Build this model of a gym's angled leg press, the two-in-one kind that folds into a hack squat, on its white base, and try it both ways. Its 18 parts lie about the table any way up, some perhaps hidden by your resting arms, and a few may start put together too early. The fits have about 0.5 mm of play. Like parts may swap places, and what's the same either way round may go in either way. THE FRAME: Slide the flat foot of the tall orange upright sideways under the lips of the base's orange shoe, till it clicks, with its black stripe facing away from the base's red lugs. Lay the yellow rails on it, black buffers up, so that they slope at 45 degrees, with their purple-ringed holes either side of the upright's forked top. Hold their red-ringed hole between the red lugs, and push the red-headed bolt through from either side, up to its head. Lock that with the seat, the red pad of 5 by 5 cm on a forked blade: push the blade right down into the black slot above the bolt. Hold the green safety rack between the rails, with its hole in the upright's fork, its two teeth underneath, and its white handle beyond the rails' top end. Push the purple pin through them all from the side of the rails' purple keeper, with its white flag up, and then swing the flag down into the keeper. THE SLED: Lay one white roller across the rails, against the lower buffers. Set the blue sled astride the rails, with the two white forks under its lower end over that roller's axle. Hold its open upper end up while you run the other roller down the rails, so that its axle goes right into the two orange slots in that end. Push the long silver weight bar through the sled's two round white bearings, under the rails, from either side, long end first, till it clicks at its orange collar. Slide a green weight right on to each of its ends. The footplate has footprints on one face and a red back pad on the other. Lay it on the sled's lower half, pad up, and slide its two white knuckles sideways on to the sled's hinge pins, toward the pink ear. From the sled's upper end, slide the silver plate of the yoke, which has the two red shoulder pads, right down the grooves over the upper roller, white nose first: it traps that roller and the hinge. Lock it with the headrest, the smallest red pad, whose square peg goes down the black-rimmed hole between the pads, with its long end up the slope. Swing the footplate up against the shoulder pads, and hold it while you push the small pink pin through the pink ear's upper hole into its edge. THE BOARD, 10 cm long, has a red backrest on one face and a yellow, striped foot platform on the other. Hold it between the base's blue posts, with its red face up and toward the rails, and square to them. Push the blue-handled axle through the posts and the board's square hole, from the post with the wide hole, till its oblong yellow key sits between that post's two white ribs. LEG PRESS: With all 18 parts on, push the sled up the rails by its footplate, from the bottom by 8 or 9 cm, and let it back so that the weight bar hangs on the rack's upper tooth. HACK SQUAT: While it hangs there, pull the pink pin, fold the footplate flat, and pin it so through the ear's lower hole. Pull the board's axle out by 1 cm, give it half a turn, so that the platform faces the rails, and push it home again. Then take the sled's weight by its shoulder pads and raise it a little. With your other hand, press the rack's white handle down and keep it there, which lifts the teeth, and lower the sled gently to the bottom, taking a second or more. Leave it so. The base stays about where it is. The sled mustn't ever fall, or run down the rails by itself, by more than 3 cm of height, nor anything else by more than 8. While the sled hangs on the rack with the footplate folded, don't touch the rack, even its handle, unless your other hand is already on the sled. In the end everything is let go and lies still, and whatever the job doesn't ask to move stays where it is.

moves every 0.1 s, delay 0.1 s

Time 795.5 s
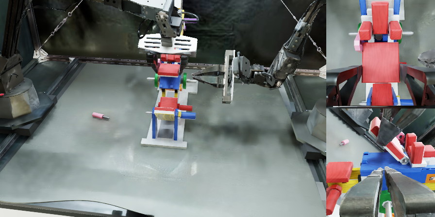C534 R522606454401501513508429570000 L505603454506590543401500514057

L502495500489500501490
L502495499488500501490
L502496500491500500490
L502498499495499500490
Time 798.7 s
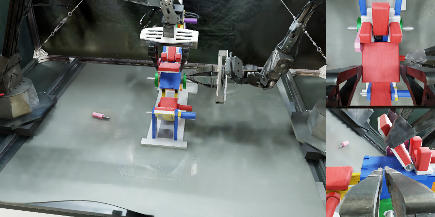C534 R517606455401502513508429570000 L505601454504596528401500513057

R491499501
R492499501
R492499500
R493499500
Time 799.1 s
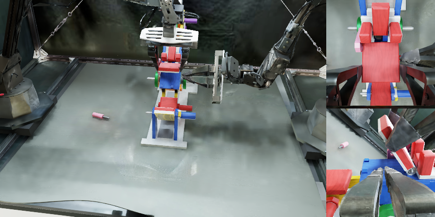C534 R515607455401502513508429570000 L505601454504596528401500513057

R493498500
R493498501
R492499501
R492498501
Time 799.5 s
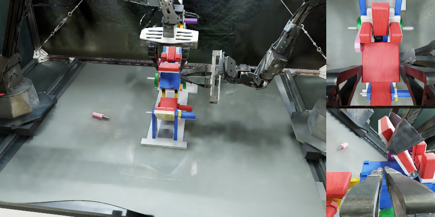C534 R513607455401502513508429570000 L505601454504596528401500513057

R492498500
R493498501
R493498500
R494498501
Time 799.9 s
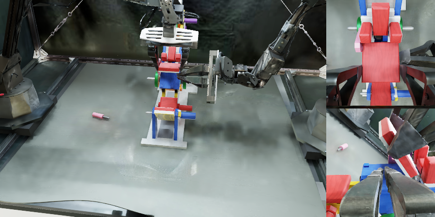C534 R511607455401502513507429570000 L505601454504596528401500513057

R496498500
R497498500
R498498499
R498498500
R498498500
R498498500
R498498500
R498498500
R499498499
R499498499
R499498500
hold
R499498500
L500500500500500500514
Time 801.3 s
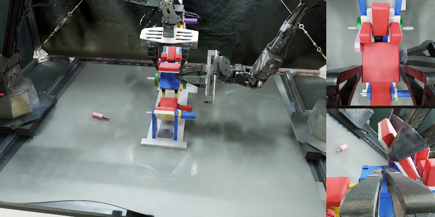C534 R510607456401502513508429570000 L505601454504596528401500513057

L500500500500500500510
L500500500500500500508
hold
hold
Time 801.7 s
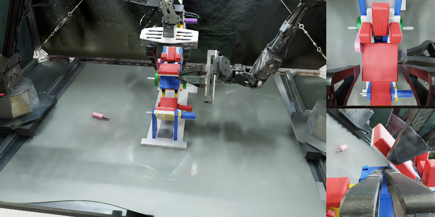C534 R509606456401502513508429570000 L505601454504596528401500513066

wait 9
L499495498
L499489496
L500481495
L500477493
L499474490
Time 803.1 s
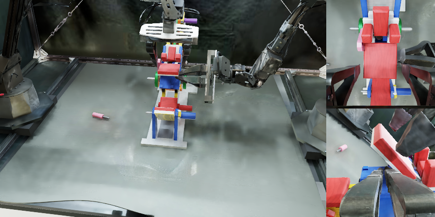C534 R509606456401502513508429570000 L505597453504596529401500512066

L499472490
R500496499 L499470489
R500493499500500501500 L499469489
R500492498 L498469490499503501500
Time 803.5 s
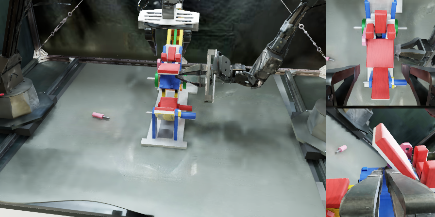C534 R509605455401501512508429570000 L505587450504596528401501512066

R500493497 L498468491499505501500
R500493497 L493476499496518503482
R500493497 L488484505493531504482
R500493498 L481494512491539503490
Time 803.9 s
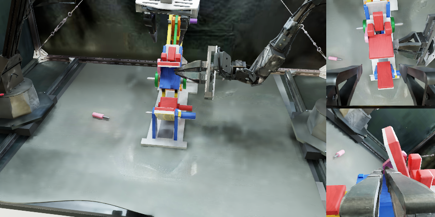C534 R509602454401500512508429570000 L503578448505597525404497529054

R501493499 L476500517490541501500
R501493499 L473509515490539499500
R501493500 L471514511490537497500
R501494501 L469518508491534495500
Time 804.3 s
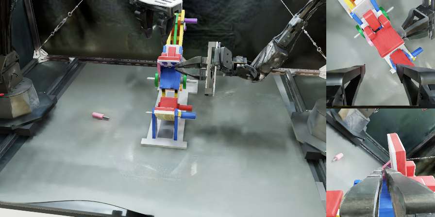C534 R509599454401500512509429570000 L496580453511599510433500574049

R500493501 L467520506492531494500
R500496501 L466524504493528492500
L465527503493527491500
L464529502495525489500
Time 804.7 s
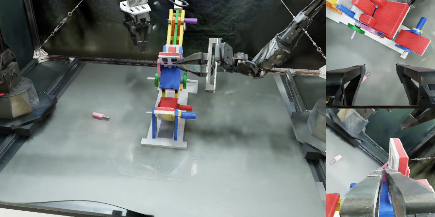C534 R509596454401500512508429570000 L484587455518598495470510595049

L464532501496523489500
L464535499497521488500
L463538498498520487500
L464541499499518486500
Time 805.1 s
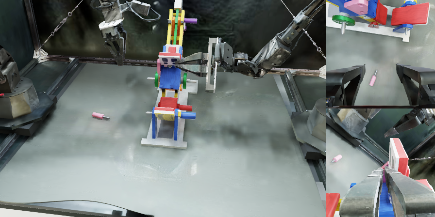C534 R509596454401500512508429570000 L471598456528595484505515599049

L464543499501516486500
L463547500503513487500
L462550500504511488500
L466551502505507490500
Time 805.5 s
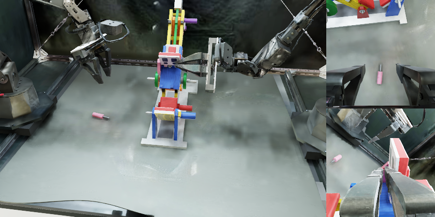C534 R509596454401501512508429570000 L458612456540589479531508595049

L469550503505504493500
L480543502503500497500
L488536502
L494523501499497502500
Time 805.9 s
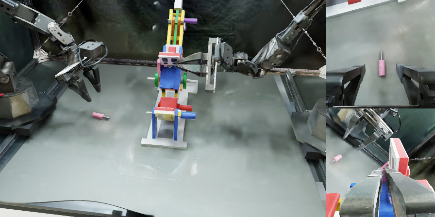C534 R509596454401501512508429570000 L450626456548586481540497592049

L495514501498496502500
L496509500498497502500
L496507500498497503500
L495507500498498503500
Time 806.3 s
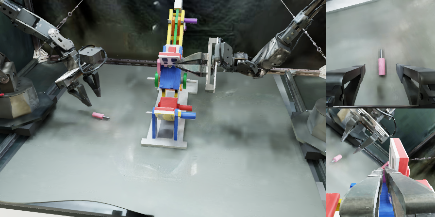C534 R509596454401501512508429570000 L449630456549585482539497592049

L496507500498498503500
L496507500498498503500
L496507500498498503500
L496506500498498502500
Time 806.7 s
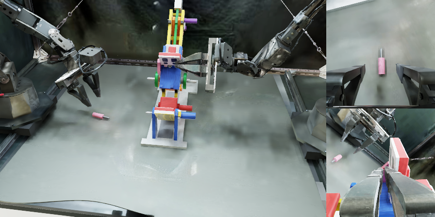C534 R509596454401501512508429570000 L449630457548586482539497592049

L496506500498498502500
L496506499498498502500
L496506500498498502500
L496506500498498503500
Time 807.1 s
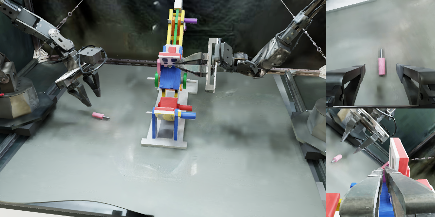C534 R509596454401501512508429570000 L449630457549585482539497592049

L496506500498498503500
L496506499498498503500
L497506500498498502500
L497506500498498502500
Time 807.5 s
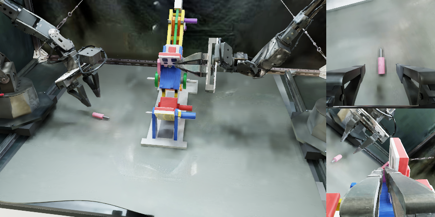C534 R509596454401501512508429570000 L449630457548586481540498592049

L497506500498497502500
L496506500498497503500
L496506500498497503500
L496506499499498503500
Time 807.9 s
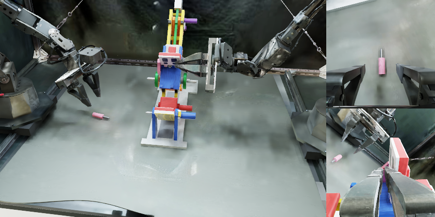C534 R509596454401501512508429570000 L449630457549585482539498592049

L497506499498498502500
L497505499
L497505499
L496506499499499502500
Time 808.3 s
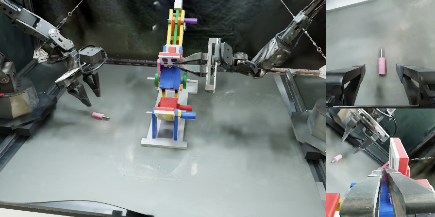C534 R509596454401501512508429570000 L449630457549585482539498592049

L496506499499499502500
L496509499499498503500
L497511499498498502500
L496512499498499503500
L495514498498498503500
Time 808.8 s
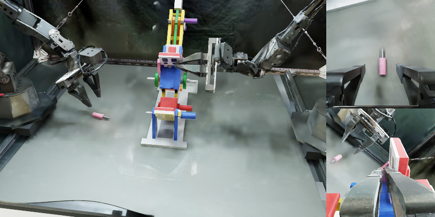C534 R509596454401501512508429570000 L449631457549585482539497592049

L495515499498498503500
L495513499498498503500
L495513499498498503500
L495514499498498503500
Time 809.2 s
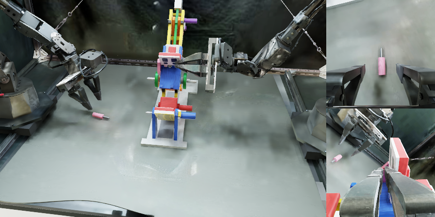C534 R509596454401501512508429570000 L449633457549585481539498592049

L495513500498498503500
L495513500498497503500
L495514500498497503500
L495513499498497503500
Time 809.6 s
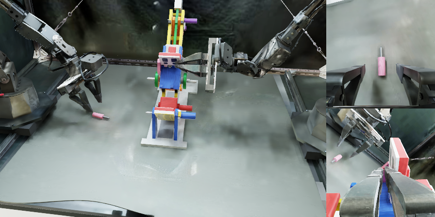C534 R509596454401501512508429570000 L450635457549585481540498592049

L494513499498497503500
L494514499499497503500
L494513499498498503500
L494513499498498503500
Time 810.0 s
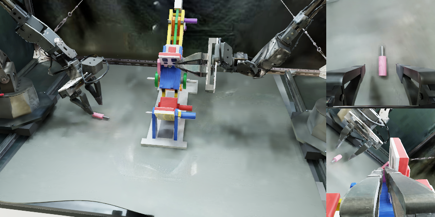C534 R509596454401501512508429570000 L450638457549585482539497592049

L493515498498498503500
L493513499498497503500
L493513499498497503500
L493514499498497503500
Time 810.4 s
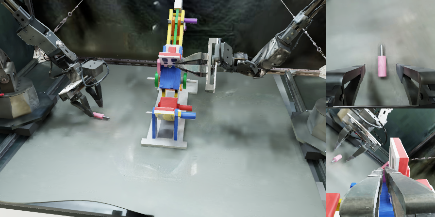C534 R509596454401501512508429570000 L450640457549585482540497592049

L493515499498497504500
L492514499498497504500
L493511499498497504500
L493509499498497503500
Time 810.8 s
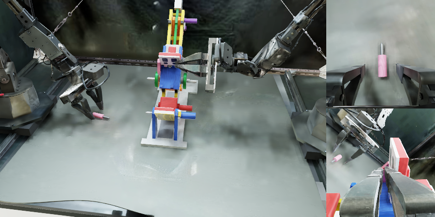C534 R509596454401501512508429570000 L450642457549585482539497592049

L493507498498498503500
L492507498498498503500
L493507498498498503500
L493507498498498503500
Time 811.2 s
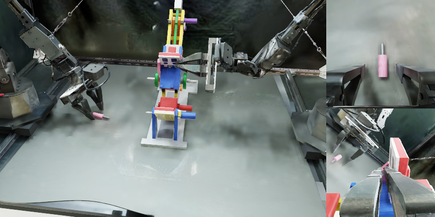C534 R509596454401501512508429570000 L450643457549585482538497592049

L492507498498498503500
L492506499498499503500
L492507499499499503500
L492506498498498503500
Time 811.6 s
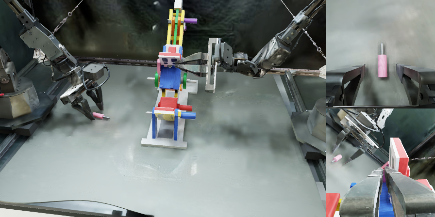C534 R509596454401501512508429570000 L450643457549585482539497592049

L493506499498498503500
L493507498498498503500
L492507498498498503500
L493506499498498503500
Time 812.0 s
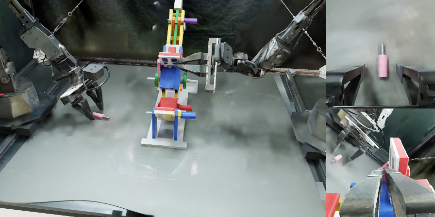C534 R509596454401501512508429570000 L450643457549585482539497592049

L492507499499498504500
L493506499498498503500
L493506498498499503500
L493506498498498503500
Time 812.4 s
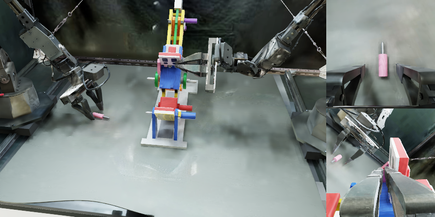C534 R509596454401501512508429570000 L450643457549585482538497592049

L493506498498498503500
L494506499498498503500
L493506498498498503500
L493506498498498503500
L493506499498498503500
L494506499498498503500
L493506498498498503500
L492506498498498503500
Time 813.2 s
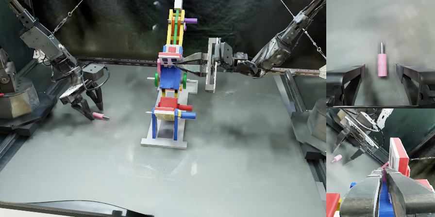C534 R509596454401501512508429570000 L450643457549585482539497592049

L490506498498498503500
L489505498498498503500
L489505497498497503500
L491505498498497502500
L492505498499498502500
L493505498499498502500
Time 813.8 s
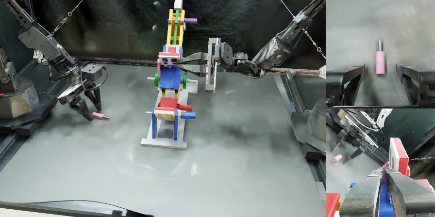C534 R509596454401501512508429570000 L448643456549585482538498592049

L494505498499498503500
L494505498498499503500
L494505498
L495504498
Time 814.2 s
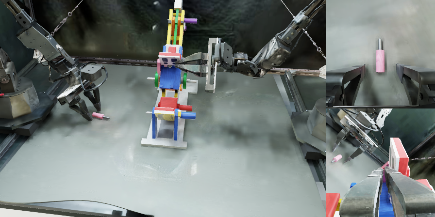C534 R509596454401501512508429570000 L448643456548586482538498592049

L495504499498498502500
L495504500498498502500
L496504500499498502500
L496504500499498502500
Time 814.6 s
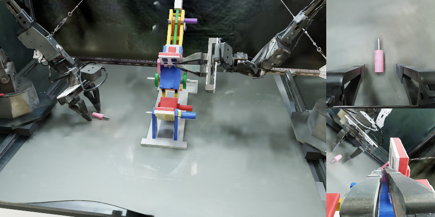C534 R509596454401501512508429570000 L448643456548586481539498592049

L496504499499498502500
L495504499498498502500
L496504499498498502500
L495504498498498502500
L495505499499498502500
L495505499499498502500
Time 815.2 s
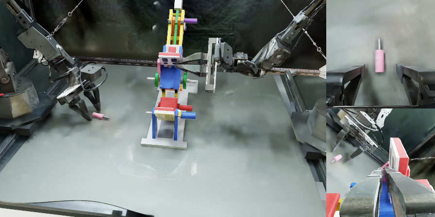C534 R509596454401501512508429570000 L448643456548586482538498592049

L495505498
L494505498498499502500
L494505498498499502500
L494505498498499503500
